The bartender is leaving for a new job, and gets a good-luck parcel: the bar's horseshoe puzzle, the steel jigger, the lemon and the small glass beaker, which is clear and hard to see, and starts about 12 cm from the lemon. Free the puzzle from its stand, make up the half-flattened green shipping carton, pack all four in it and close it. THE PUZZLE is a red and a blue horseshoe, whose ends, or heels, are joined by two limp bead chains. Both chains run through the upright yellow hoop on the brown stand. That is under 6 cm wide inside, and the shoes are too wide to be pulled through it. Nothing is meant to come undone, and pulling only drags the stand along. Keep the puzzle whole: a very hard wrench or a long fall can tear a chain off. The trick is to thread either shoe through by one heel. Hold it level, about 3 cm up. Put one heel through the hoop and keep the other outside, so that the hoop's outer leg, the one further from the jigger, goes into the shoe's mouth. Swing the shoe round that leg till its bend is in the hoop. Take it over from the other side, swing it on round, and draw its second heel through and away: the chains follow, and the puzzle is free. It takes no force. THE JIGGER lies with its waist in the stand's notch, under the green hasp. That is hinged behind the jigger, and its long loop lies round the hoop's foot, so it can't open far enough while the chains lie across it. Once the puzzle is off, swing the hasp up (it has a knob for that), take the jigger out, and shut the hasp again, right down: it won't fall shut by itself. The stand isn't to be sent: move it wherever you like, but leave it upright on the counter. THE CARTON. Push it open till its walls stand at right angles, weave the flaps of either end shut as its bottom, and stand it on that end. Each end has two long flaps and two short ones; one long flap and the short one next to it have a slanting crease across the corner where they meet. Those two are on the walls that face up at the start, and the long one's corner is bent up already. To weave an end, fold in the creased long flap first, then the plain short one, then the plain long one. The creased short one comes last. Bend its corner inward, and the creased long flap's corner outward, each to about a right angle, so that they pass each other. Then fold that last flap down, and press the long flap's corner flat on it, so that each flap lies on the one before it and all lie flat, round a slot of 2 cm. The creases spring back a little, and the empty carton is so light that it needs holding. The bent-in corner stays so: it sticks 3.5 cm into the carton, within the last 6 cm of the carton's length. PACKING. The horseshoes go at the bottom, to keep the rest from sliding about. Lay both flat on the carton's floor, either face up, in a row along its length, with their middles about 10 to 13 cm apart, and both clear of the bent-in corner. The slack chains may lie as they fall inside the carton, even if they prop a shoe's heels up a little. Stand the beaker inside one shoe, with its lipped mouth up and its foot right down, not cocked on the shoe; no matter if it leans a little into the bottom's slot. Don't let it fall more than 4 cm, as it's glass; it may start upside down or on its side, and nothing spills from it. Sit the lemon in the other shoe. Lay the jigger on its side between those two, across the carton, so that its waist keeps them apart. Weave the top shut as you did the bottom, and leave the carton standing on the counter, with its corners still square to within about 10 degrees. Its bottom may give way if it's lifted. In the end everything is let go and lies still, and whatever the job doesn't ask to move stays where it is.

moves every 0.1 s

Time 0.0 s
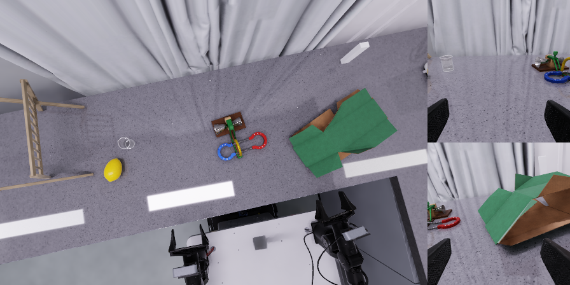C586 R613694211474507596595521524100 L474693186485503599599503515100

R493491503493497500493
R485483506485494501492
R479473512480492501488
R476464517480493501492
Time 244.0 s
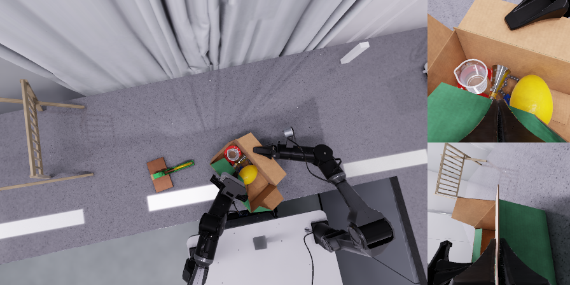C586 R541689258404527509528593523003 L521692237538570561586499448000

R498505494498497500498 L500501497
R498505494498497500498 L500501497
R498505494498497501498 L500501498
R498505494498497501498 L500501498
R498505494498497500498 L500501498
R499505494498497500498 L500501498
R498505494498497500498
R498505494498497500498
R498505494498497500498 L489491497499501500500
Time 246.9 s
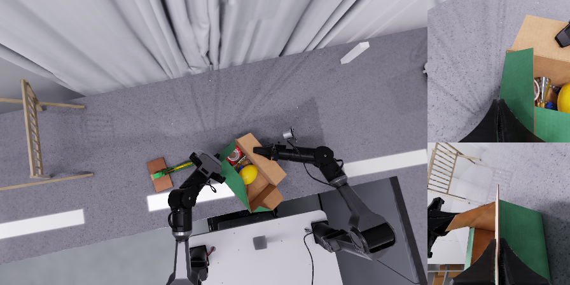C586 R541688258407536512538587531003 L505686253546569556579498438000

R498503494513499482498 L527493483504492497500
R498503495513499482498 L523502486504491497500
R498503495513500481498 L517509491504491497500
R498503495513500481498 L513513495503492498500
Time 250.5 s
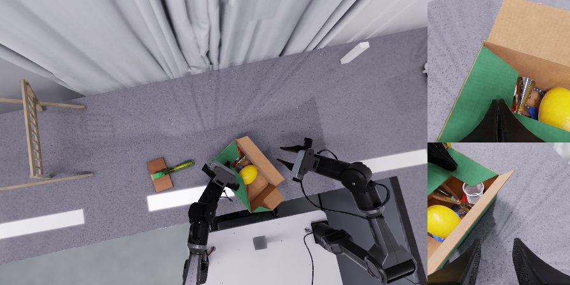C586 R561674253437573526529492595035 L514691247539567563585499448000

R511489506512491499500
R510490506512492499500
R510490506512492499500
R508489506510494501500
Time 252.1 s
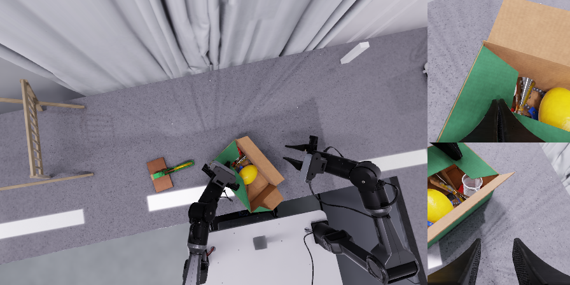C586 R565672255435571527516477596035 L514691247539567563585499448000

hold
hold
R498514501496499505477
R495529502493497510477
R495532502492497510488
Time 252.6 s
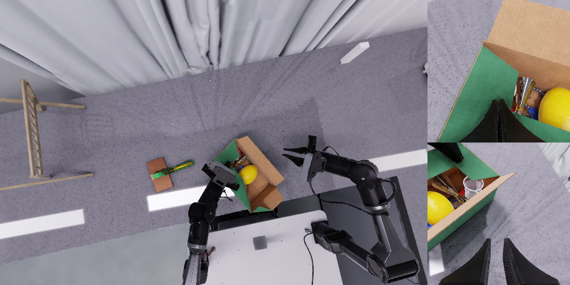C586 R565675255431568525516481597013 L514691247539567563585499448000

R486534498490495512487
R479533492487494514488
R470523483487493515500
R464513476487494515500
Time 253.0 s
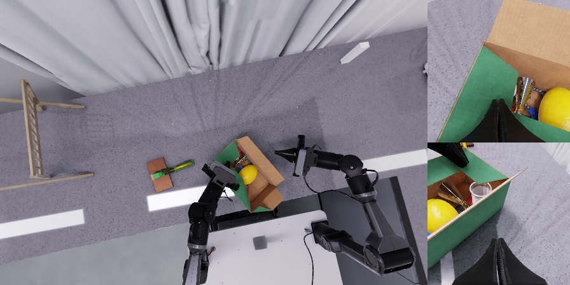C586 R559684255421559517515492599000 L514691247539567563585499448000

R472505478491495510500
R474497476493497505500
R475491473494500500500
R473490471494504497500
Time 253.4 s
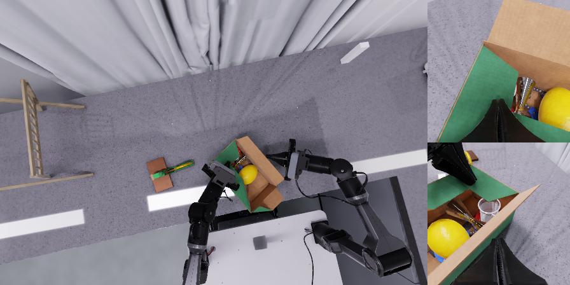C586 R551682250418555516518497598000 L514691247539567563585499448000

R470491468494506496500
R469497470495507495500
R468501472495507494500
R472511475495508493500
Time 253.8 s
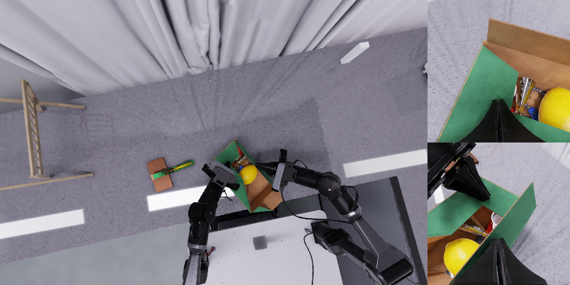C586 R541681243423560522527499596000 L514691247539567563585499448000

R476520477496508493500
R484527482497508493500
R490532485497508493500
R495524489498504494500
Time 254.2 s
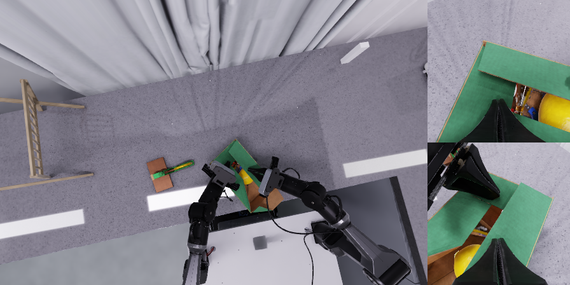C586 R535687238429564528537501593000 L514691247539567563585499448000

R498516492499501495500
R500510494500499496500
R500509495500498497500
R514492486501500498500
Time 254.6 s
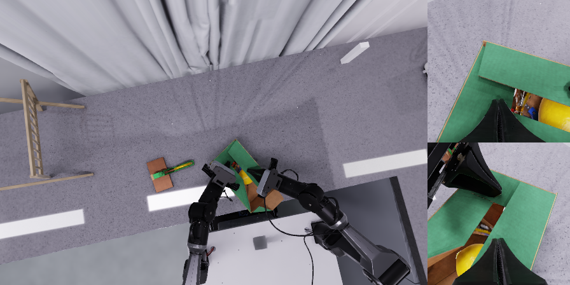C586 R535688237430565528538501592000 L514691247539567563585499448000

R528476478502501499500
R539464471502503501500
R543459469503504502500
R542470473502505502500
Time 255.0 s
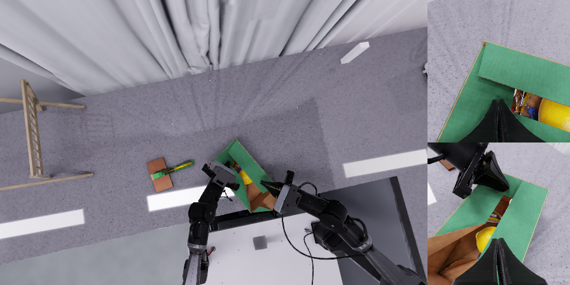C586 R547676226429563531540501592000 L514691247539567563585499448000

R539481476501505501500
R535489479501505500500
R530499476501505500500
R527506474501505500500
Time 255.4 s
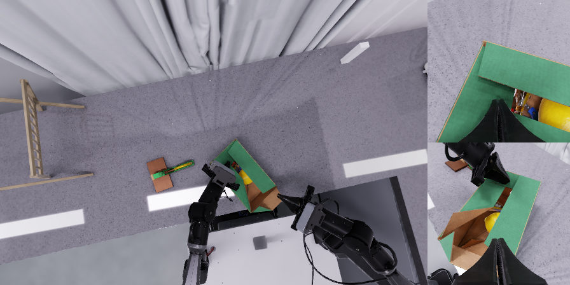C586 R558670216428560535544501590000 L514691247539567563585499448000

R524512472501505500500
R518518473502505501500
R514523475502506502500
R507519487502505502500
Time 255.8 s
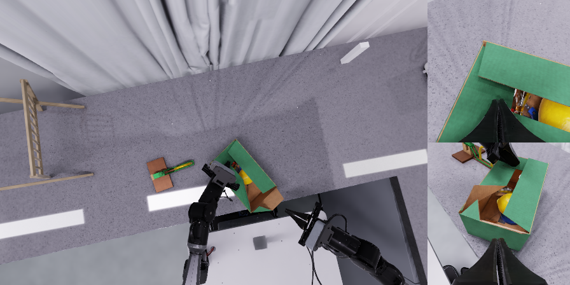C586 R566676203428559537548503588000 L514691247539567563585499448000

R494523502503505502500
R482528511504504502500
R480525513505503502500
R478512519504502500500
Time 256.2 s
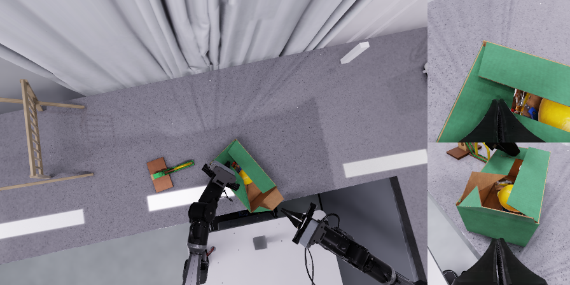C586 R564684203429557540552504585000 L514691247539567563585499448000

R476498523504500499500
R473491527504497498500
R472488530504495497500
R471492531504494496500
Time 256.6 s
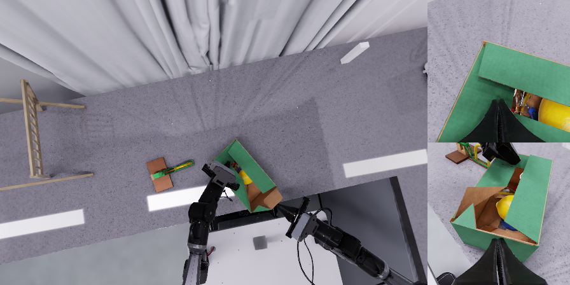C586 R557681208428558538549504587000 L514691247539567563585499448000

R472498531503494495500
R472502531502495495500
R473504530502495496500
R481504523502497497500
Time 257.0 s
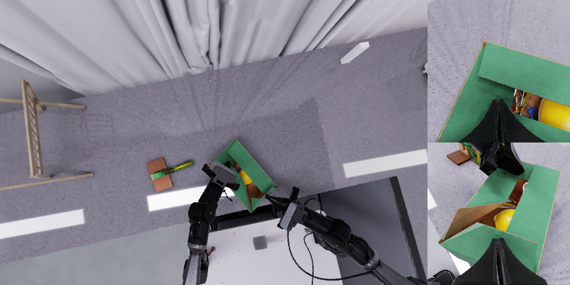C586 R549681215428561533543502590000 L514691247539567563585499448000

R486509519502497497500
R489513517502497497500
R490515516502497497500
R492514514502498497500
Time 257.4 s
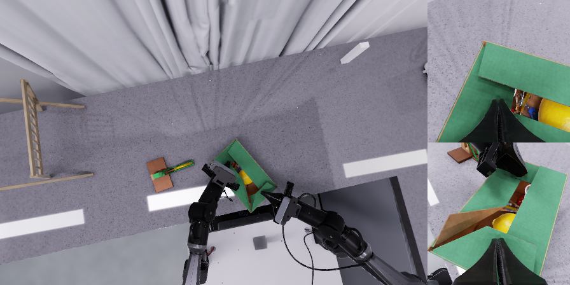C586 R546684218428562530539502592000 L514691247539567563585499448000

R494513513501499497500
R496513512501499497500
R497513511501499497500
R498513510501499497500
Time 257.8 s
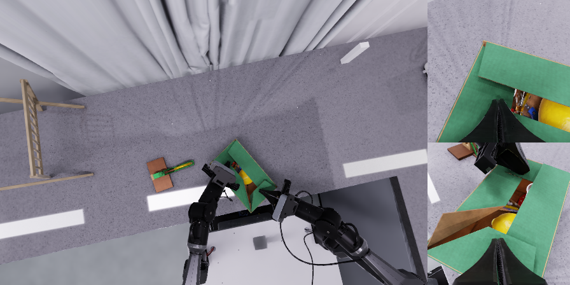C586 R545686219428563528538501593000 L514691247539567563585499448000

R498515509501499497500
R499516509500499497500
R499515508500500497500
R500514508500500497500
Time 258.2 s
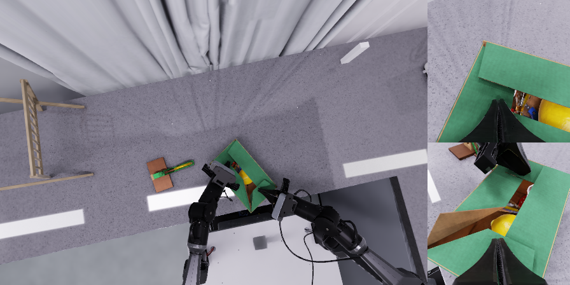C586 R545686220427562528536501593000 L514691247539567563585499448000

R501513507500501497500
R501513507500501496500
R501513506499501496500
R501513506500501496500
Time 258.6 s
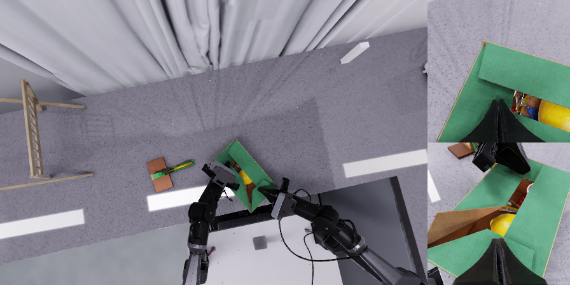C586 R545688221428563528536501593000 L514691247539567563585499448000

R501510505
R501506504
R501503502
hold
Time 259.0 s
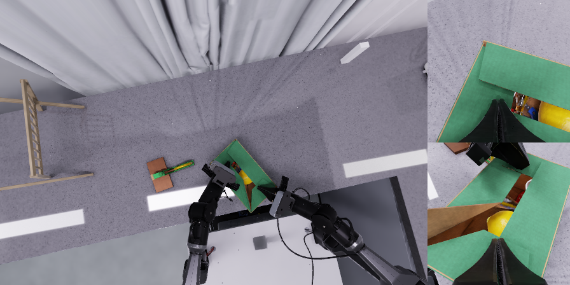C586 R545689222429564528537500593000 L514691247539567563585499448000

hold
L499492487501505499500
L498484474501509498500
L498477463502513498500
